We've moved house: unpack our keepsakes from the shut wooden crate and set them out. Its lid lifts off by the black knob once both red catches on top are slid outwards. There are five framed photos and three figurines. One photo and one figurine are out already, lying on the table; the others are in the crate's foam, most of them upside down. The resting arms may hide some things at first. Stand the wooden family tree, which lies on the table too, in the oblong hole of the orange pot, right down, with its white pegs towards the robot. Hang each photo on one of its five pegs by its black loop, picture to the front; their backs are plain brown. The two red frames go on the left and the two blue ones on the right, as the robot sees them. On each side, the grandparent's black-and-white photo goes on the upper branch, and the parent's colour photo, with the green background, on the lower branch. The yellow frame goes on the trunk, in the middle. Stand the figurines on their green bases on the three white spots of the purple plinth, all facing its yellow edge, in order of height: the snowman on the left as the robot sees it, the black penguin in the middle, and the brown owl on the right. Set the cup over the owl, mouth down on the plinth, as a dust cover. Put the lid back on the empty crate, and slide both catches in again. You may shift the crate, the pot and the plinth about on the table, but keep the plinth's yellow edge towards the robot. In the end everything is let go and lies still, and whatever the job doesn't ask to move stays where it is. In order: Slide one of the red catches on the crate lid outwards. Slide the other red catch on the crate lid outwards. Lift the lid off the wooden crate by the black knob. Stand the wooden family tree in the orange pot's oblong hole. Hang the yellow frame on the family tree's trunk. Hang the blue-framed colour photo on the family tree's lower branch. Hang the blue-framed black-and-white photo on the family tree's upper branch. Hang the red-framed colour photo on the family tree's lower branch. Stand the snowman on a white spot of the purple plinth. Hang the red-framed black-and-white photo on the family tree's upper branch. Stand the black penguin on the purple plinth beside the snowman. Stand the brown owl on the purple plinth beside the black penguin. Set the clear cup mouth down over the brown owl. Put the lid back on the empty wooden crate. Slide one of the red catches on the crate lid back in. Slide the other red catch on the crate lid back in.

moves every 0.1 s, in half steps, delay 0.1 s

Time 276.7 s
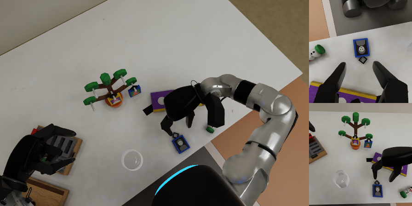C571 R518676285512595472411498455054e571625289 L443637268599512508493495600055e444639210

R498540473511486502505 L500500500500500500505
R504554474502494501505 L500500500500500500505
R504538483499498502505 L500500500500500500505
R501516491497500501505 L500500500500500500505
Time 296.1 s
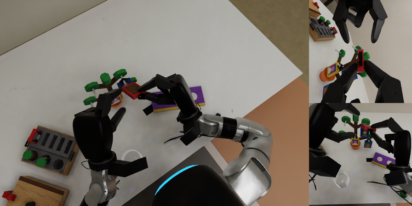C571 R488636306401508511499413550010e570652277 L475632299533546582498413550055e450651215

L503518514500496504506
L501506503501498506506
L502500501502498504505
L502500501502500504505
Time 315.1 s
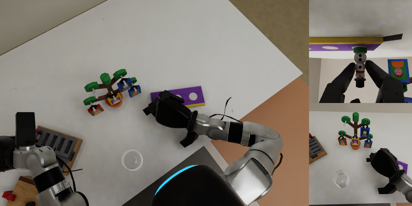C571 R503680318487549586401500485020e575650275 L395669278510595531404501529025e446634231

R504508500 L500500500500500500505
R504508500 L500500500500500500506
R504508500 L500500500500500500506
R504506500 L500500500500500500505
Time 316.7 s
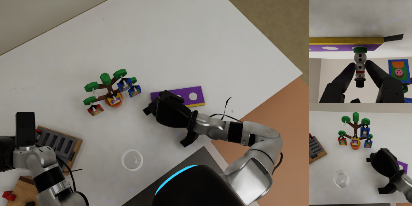C571 R503680318487549586401500485020e575650275 L395669278510595531404501529025e446634231

L500500500500500500505
L500500500500500500506
L501508503500500500506
L501516506501500498505
L500520507501500498505
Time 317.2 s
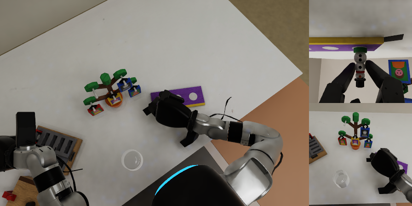C571 R503680318487549586401500485020e575649275 L395670278510595531404501530025e447635232

L501520506501500498506
L501518506501500498506
L502516508501500498505
L503520507501500498505
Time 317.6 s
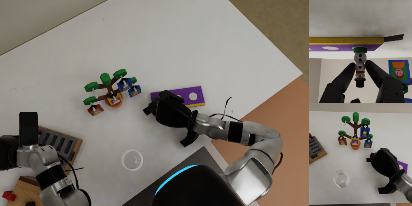C571 R503680318487549586401500485020e575649275 L395673279511594531404501530025e447635233

L501512506501500498506
L501506503500502500506
L502506501501500498505
L503504502500502500505
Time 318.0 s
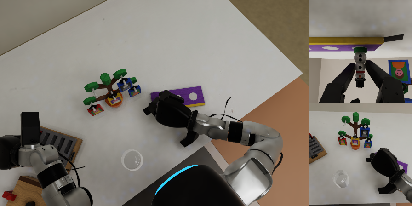C571 R503680318487549586401500485020e575649275 L395674279511594531404501530025e448636234

L503504502500500500506
L503504502501500498505
L501504498501500498505
L503504499499500497506
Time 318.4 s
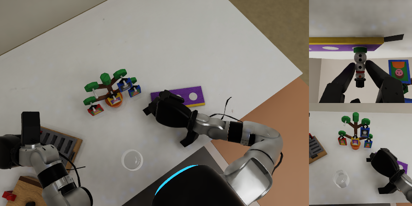C571 R503680318487549586401500485020e575649275 L395675280511594531405501530025e448636234

L502502501500500500505
L500500500500500500505
L500498500500500500506
L500500500500500500505
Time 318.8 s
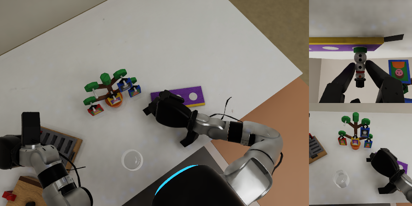C571 R503680318487549586401500485020e575649275 L395675280511594531405502530025e448635234

L500500500500500500505e490474494
L500500500500500500506e484450492
L503506499499500497505
L504516493498500496505
L490500489499496502506
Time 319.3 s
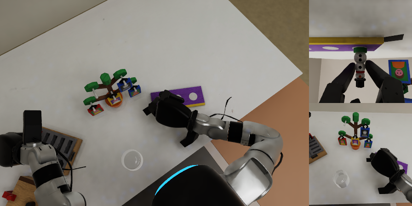C571 R503680318487549586401500485020e575649275 L397677281514594531405504532025e446631233

L482484491501494506505
L482484491501494506505
L486486496501496506505
L491488499502498504505
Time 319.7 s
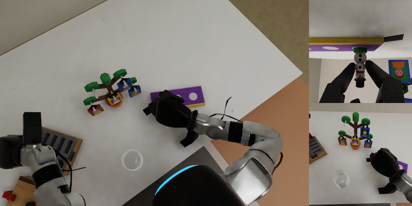C571 R503680318487549586401500485020e575649275 L396676279513594530405503530025e446630233

L493490500502498504505
L497496501502500501505
L499496502502500501505
L499498502500500500505
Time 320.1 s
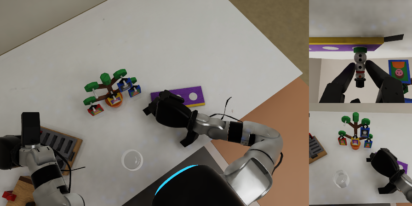C571 R503680318487549586401500485020e575649275 L395675279511594531405501530025e446630233

L500498500500500500505
L500500500500500500505
L501502498500500500505
L501504498500500500505
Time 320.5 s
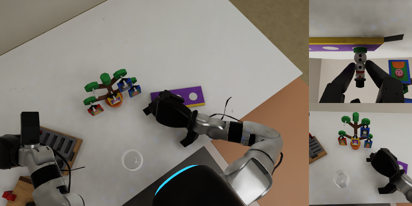C571 R503680318487549586401500485020e575649275 L395674280511594532405501530025e446630233

L503504499498500499505
L501502498500500500505
L499502497500498500505
L500500500500500500505
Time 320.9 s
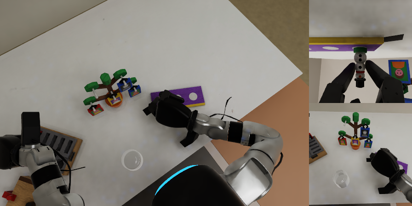C571 R503680318487549586401500485020e575649275 L395675279511594531405501530025e446630233

L500500500500500500505
L502500501500500500505
L501500503500500500505
L499500502500500500505
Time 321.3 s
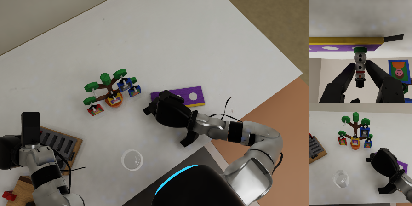C571 R503680318487549586401500485020e575649275 L395675280511594531405501530025e446630233

L498498499500500500505
L499496502500502500505
L501498503500502500505
L499498502499500502505
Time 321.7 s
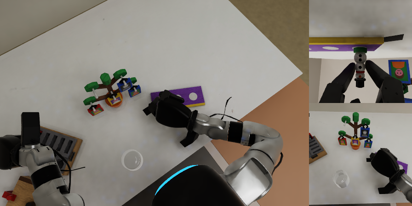C571 R503680318487549586401500485020e575649275 L395675279511594531405502530025e446630233

R500500500502500501540 L500500500499500502480
R500500500502500501540 L500500500500500500480
R497496501501500503535 L498500499500500500488
R492486505504500505525
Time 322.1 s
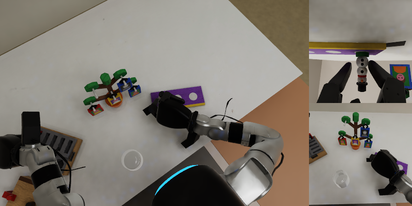C571 R504683317489551585401502485042e575650274 L395675280511594531405501530011e446630233

R492486505504500505517
R495488504502500504512
R496492502502500504510
R497494501501498503508
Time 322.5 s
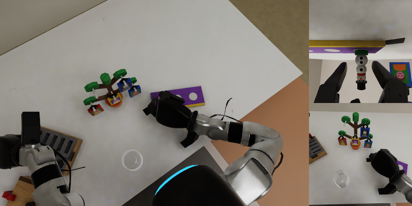C571 R504682318488550586401501485052e575650275 L395675280511594531405501530011e446630233

R499496502502500501507
R502500501500500500506
R502500501500500500506
R503486476500500500506 L502460501
R507474452500500500506 L503422499
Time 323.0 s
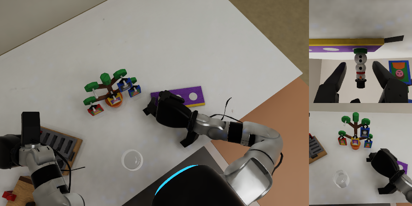C571 R504680316488550586401500485054e576649274 L395670280511594532405501530011e446627232

R502464449496496502506 L504416498501498498500
R494462458494492506506 L509434496502500497500
R475444458481480514506 L522460495513500491500
R460428451471470520505 L532472494524500489500
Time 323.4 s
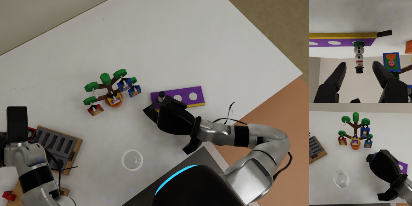C571 R503673309482552584402496481054e579645275 L395660278511593534404501529011e444624228

R444410439458458528505 L559478500549502479500
R437404432451450533506 L579474503569504470500
R433406429447448535506 L593460507582506467500
R433410429445448534505 L597438519591506468500
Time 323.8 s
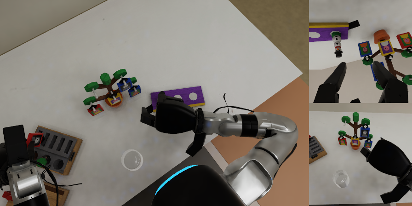C571 R492655299450562560414472458054e578637281 L405663273524578558404509528011e443628211

R436420433445448534505 L593424521596504471500
R438428437444448533505 L586418517598502472500
R439438440444448533505 L580412513599500475500
R439448440445448531505 L574408507598498477500
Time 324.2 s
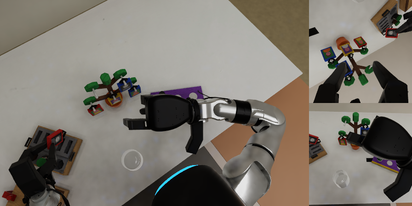C571 R480639287422560519441440446054e569638287 L422660273536536586407514533011e449637194

R442458446448452529505 L572416498593498476500
R444466450451454526505 L570428490589498476500
R454482464463468517505 L572440484586498476500
R462494478474478512505 L574450481582498476500
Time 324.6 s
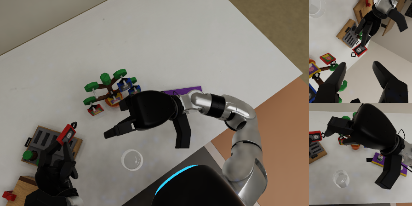C571 R469632276413545481468418452054e555643290 L434651272534479592408513537011e461651188

R461508487485490505505 L579458479579500477500
R453516489492496502505 L583462477577500476500
R467516493496500500505 L575470479569500477500
R483508501498502499505 L565478480558500480500
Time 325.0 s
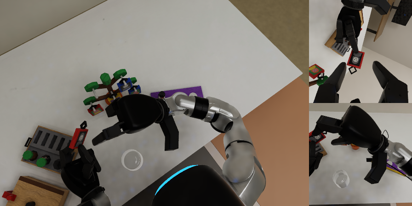C571 R462634273413541474472414456054e547646290 L448645270525435571409510541011e477663190

R495500504498500499505 L540488485534500488500
R498498503497500501505 L522494488515502495500
R498496503497500501505 L510496492
R497496501497500501505 L507498493
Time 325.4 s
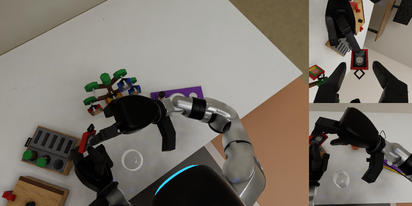C571 R462635274413542475472415456054e546646290 L452644269523425561410507543011e484666193

R499496502497500501505 L505500492
R499496502497500501505 L504500493
R500498500499500502505 L503496495
R500498500500498500505 L502494497
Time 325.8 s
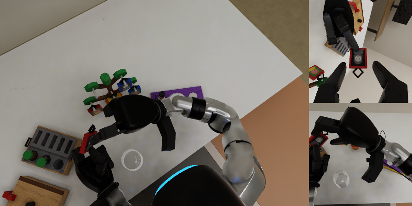C571 R462634274413541474472414457054e546646290 L453644269523424561410508543011e485666192

R500498500500498500505 L502498497
R501500498500500500505
R500502500500500500505
R501500498500500500505
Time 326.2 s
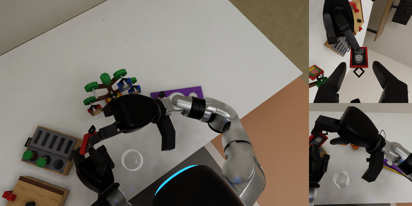C571 R462634274413541474472414457054e546646290 L453644268522424561410508543011e485666192

R501500498500500500505
R500500500500500500505
R500500500502500501505
R489506502500498500505
R480510506498498499505
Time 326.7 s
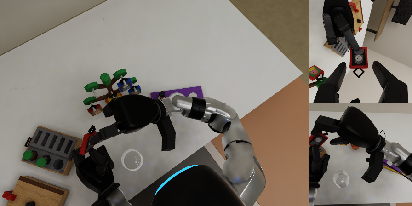C571 R461634274413541473473414457054e545646290 L453644268522424561410508543011e485666192

R481512507498498499505
R485512505499500497505
R487510499501500498505
R483508496500500500505
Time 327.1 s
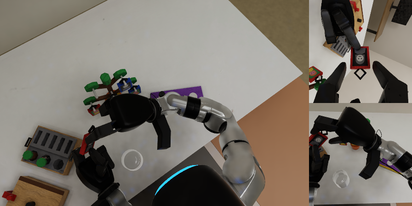C571 R458636274413541472472414458054e542646290 L453644268522424561410508543011e485666192

R483508496500500500505
R485508498500500500505
R485508498500500500505
R491506499502500501505
